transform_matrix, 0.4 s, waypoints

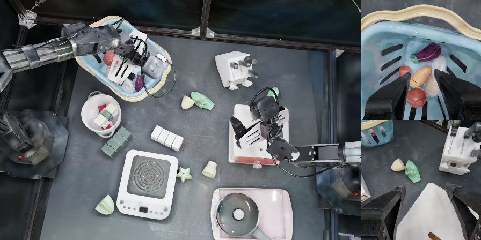R 134 -120 146, 65 55 -52, 63 -78 -4, 57. L 234 184 116, 7 -18 -98, -93 35 -14, 33. Camera -190 22 1062, 29 2 -96, 11 -99 1
right matrix: 0.426 0.629 0.650 0.134 0.306 -0.776 0.551 -0.120 0.852 -0.036 -0.523 0.146; gripper: 0.057
left matrix: -0.367 -0.927 0.074 0.234 -0.919 0.349 -0.184 0.184 0.145 -0.136 -0.980 0.116; gripper: 0.033

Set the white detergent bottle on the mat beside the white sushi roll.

right matrix: 0.425 0.629 0.651 0.134 0.305 -0.777 0.551 -0.119 0.852 -0.036 -0.523 0.145
left matrix: -0.550 -0.819 -0.164 0.230 -0.835 0.539 0.108 0.212 -0.001 0.196 -0.981 0.105
